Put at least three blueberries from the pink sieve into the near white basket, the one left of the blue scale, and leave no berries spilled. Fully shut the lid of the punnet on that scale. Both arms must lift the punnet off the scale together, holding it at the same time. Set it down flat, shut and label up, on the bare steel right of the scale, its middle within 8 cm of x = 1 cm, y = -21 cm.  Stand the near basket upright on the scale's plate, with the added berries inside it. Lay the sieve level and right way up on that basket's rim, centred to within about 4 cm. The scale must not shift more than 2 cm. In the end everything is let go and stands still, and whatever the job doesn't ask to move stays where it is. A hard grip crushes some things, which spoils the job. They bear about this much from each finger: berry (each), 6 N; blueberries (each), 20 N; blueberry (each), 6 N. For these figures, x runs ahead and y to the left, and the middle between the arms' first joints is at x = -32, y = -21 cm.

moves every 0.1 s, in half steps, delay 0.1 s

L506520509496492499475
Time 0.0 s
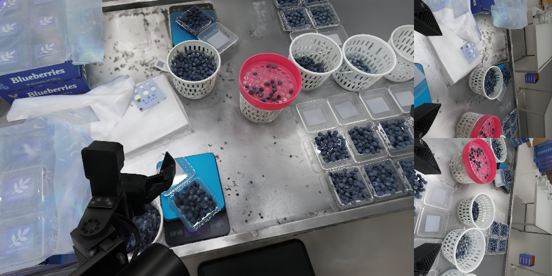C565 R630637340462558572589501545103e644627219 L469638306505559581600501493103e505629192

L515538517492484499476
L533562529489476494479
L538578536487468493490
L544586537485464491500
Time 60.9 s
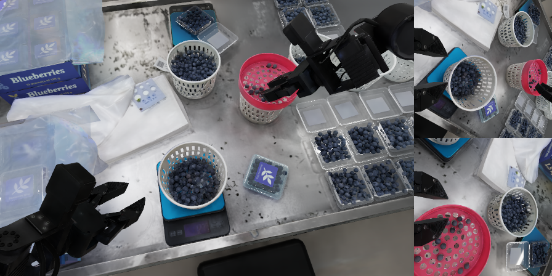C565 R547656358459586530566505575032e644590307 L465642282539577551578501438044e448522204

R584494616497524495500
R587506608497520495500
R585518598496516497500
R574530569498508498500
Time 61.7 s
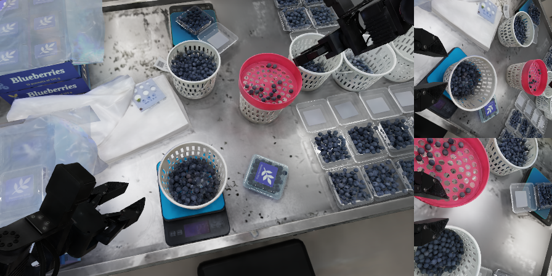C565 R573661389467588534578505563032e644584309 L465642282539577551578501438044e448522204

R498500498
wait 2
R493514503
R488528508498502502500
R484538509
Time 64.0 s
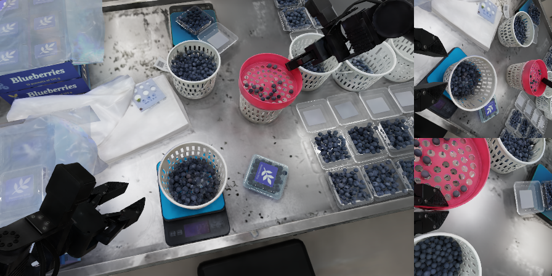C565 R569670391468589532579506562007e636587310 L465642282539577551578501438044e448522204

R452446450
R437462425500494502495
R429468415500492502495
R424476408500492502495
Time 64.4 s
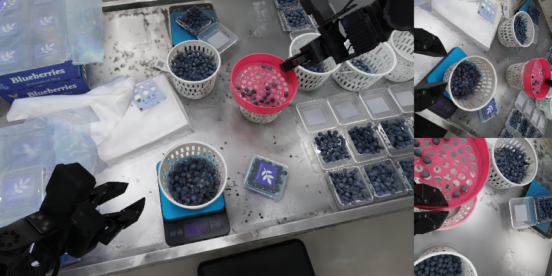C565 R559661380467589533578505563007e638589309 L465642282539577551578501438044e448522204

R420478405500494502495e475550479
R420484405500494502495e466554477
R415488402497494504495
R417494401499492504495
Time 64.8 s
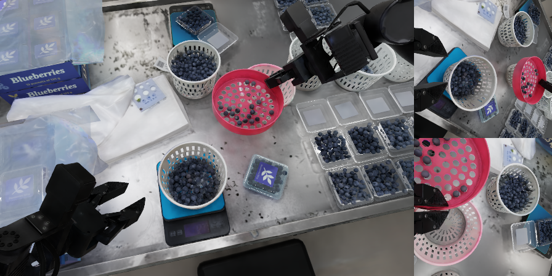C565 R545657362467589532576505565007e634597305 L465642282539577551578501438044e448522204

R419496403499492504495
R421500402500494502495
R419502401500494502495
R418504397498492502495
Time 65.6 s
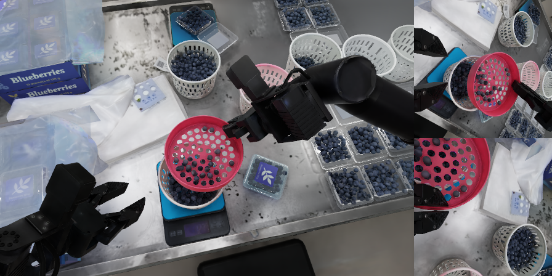C565 R515657326464588530571505570007e617609296 L465642282539577551578501438044e448522204

R467526459
R485524481
R494522489
R499512496e502492509
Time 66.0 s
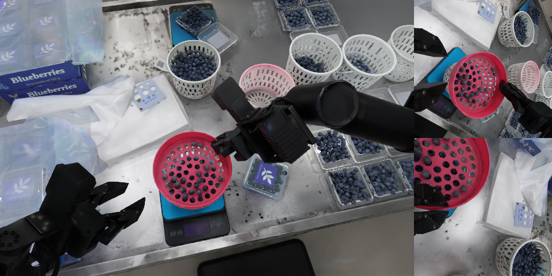C565 R510661319463588530570505571007e614609296 L465642282539577551578501438044e448522204

R498504498e502490511
R502504498
R504504499
R504504499
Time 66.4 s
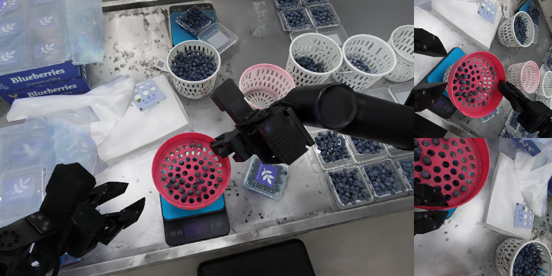C565 R509662319463588530570506571007e614608297 L465642282539577551578501438044e448522204

R502504498
R502504498
R502504498
R502502498498498498525
R502502498498498498525
R502498500500500500520
R500490500502500502507
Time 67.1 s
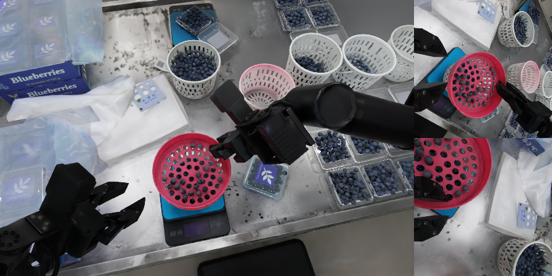C565 R510663318464589529570505572023e614608297 L465642282539577551578501438044e448522204

R507476495e513480519
R514460490e518474526
R522448492
R527444489
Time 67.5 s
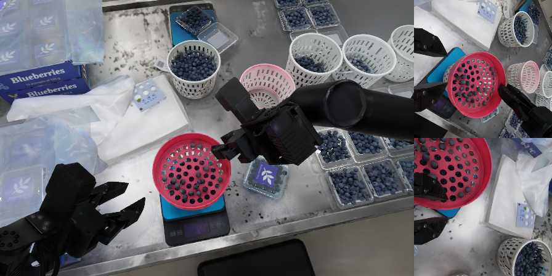C565 R511659317463588529570506571029e617606299 L465642282539577551578501438044e448522204

R542446492
R555446498e556470525
R573454504e574462526
R586456508
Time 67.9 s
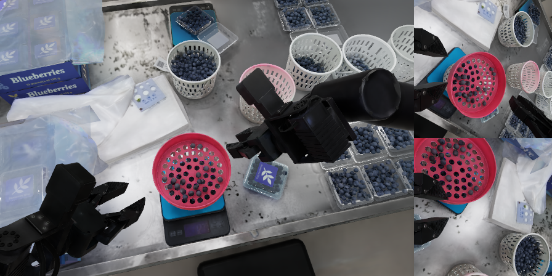C565 R522648314463588529570506571029e627603302 L465642282539577551578501438044e448522204

R576466506
R558470507
R530482504e531472510
R510492502e512478510
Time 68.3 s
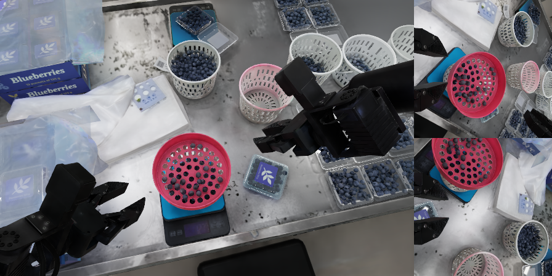C565 R535643315463588529570506571029e639598303 L465642282539577551578501438044e448522204

R500494502
R498496500
R498496500
R498496500
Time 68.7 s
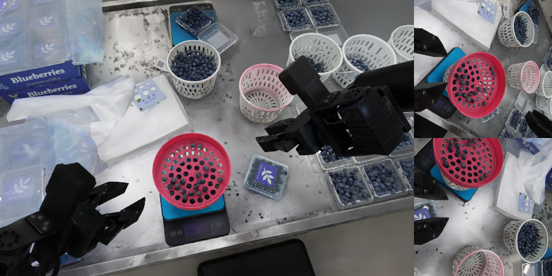C565 R536642315463588530570505571029e641596304 L465642282539577551578501438044e448522204

R498496500
hold
hold
hold
hold
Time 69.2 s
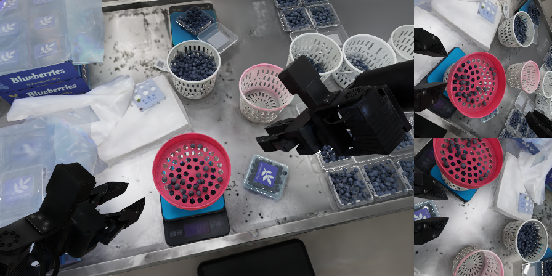C565 R536642315463588530570505572029e641596304 L465642282539577551578501438044e448522204

hold
hold
hold
hold
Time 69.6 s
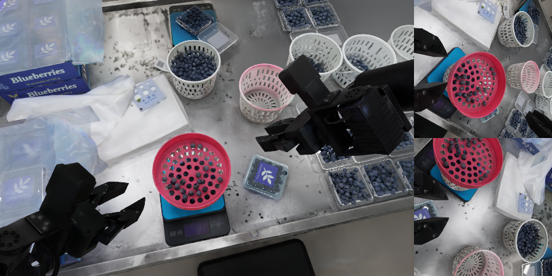C565 R536642315463588530570505572029e641596304 L465642282539577551578501438044e448522204

hold
hold
hold
hold
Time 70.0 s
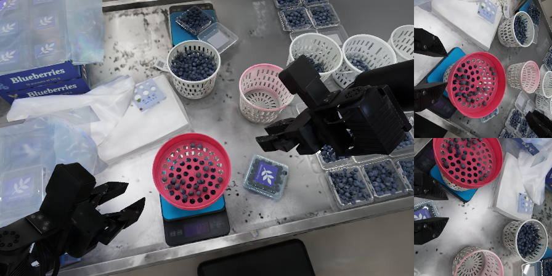C565 R536642315463588530570505572029e641596304 L465642282539577551578501438044e448522204

done
